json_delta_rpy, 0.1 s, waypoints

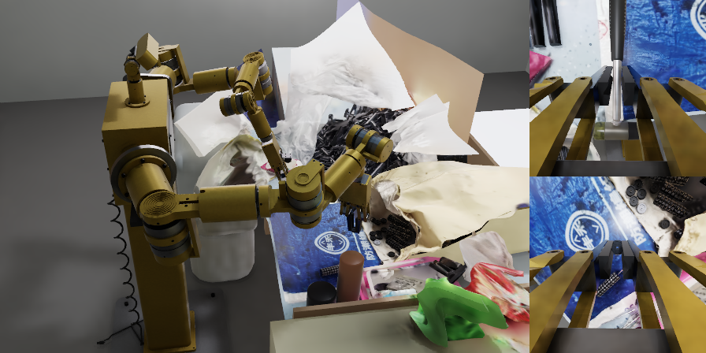R 564 -220 122, 14 20 -97, 82 -57 0, 11. L 419 71 66, 37 -5 -93, -13 -99 0, 12. Camera 111 -1490 1211, 11 82 -56, 99 -14 0

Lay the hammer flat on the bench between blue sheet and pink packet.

{"right": {"position": {"x": -1.2, "y": 2.1, "z": 0.1}, "rotation": {"roll": -0.2, "pitch": 0.2, "yaw": 0.0}, "grip": 0.06}, "left": {"position": {"x": -5.5, "y": 49.2, "z": -13.1}, "rotation": {"roll": -0.1, "pitch": -0.4, "yaw": 8.4}, "grip": 0.00}}
